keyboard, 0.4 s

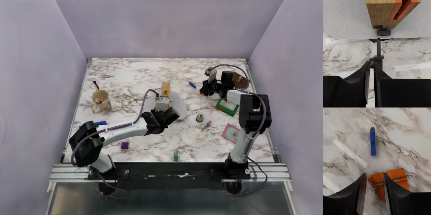R 261 900 651, -57 51 65, 75 0 66, 29. L -2 850 405, 6 71 70, 100 0 -8, 6. Camera 951, 1 87 50, 100 -1 0

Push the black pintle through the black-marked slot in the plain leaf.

R> w1 L> d1 f4 w4 x6
